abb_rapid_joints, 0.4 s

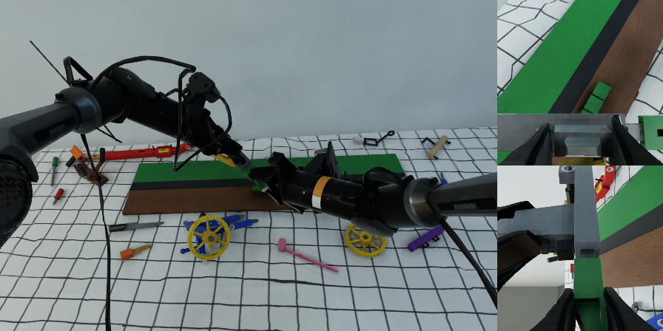R joints 30 110 -54 -35 -42 100, 392 30 130, 57 78 -26, 1 -33 -94, 15. L joints -9 112 -92 -50 55 72, 450 81 163, 26 -67 -69, -87 -47 14, 31. Camera -9 26 550, 72 3 -70, 0 -100 -5
T_ROB_R: MoveAbsJ [30.5,110.1,-54.3,-34.6,-41.7,100.3], vmax, fine, tool0;
T_ROB_R: g_MoveTo 15.3;
T_ROB_L: MoveAbsJ [-8.6,112.4,-91.5,-49.6,55.2,72.0], vmax, fine, tool0;
T_ROB_L: g_MoveTo 30.7;

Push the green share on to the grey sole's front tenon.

T_ROB_R: MoveAbsJ [30.1,112.2,-57.7,-36.3,-40.5,102.3], vmax, fine, tool0;
T_ROB_R: g_MoveTo 0.0;
T_ROB_L: MoveAbsJ [-8.4,112.7,-92.1,-49.5,56.0,72.0], vmax, fine, tool0;
T_ROB_L: g_MoveTo 20.7;
